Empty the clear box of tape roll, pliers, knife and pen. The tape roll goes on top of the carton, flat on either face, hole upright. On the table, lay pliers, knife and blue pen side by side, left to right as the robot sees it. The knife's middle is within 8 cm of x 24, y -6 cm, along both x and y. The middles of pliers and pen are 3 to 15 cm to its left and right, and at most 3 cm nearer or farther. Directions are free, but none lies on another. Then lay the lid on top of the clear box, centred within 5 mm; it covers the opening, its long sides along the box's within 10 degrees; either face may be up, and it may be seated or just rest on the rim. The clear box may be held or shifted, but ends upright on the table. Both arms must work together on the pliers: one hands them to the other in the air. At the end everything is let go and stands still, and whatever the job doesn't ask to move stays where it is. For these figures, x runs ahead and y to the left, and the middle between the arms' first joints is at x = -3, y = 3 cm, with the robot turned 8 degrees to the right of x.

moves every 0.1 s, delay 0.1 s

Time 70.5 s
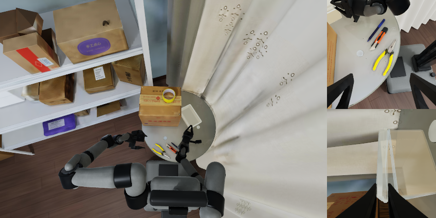C570 R555815326539505592494600497018e562765215 L472780290573567488485499401073e409683241

hold
R499500497
R498500495
R498500492
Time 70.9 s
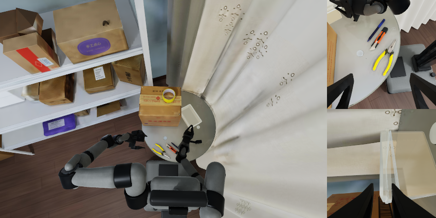C570 R555814326539505592494600497022e563764215 L472780290573567488485499401073e409683241

R498500491
R497500490
R497500490
R497500489
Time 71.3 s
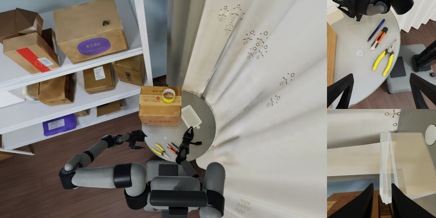C570 R555815323539506592494600496022e563764212 L472780290573567488485499401073e409683241

R498499490
R508495487
R518489486
R529486487
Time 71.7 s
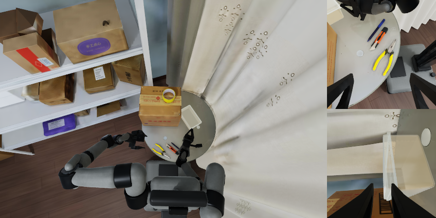C570 R556813318539505592494600497022e565763208 L472780290573567488485499401073e409683241

R535486490
R522491496
R507498499e501499494
Re495501496
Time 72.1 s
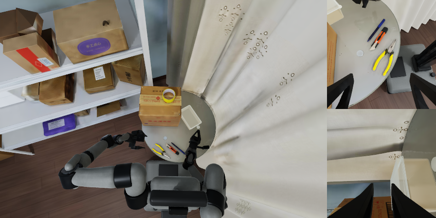C570 R566808315539504592495600497022e573761203 L472780290573567488485499401073e409683241

hold
hold
R500499502
hold
